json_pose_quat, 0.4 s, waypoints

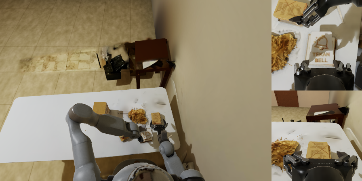R 445 -166 80, 86 6 -50, 7 -100 0, 101. L 316 -28 59, 8 -27 -96, -96 -29 0, 72. Camera 75 38 1274, 48 -2 -88, -2 -100 1
{"right": {"position": [0.445, -0.166, 0.080], "rotation": [0.017, -0.865, -0.031, -0.500], "gripper": 0.101}, "left": {"position": [0.316, -0.028, 0.059], "rotation": [0.084, 0.794, -0.591, 0.111], "gripper": 0.072}}

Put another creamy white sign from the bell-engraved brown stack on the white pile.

{"left": {"position": [0.316, -0.028, 0.041], "rotation": [0.081, 0.795, -0.591, 0.109], "gripper": 0.031}}
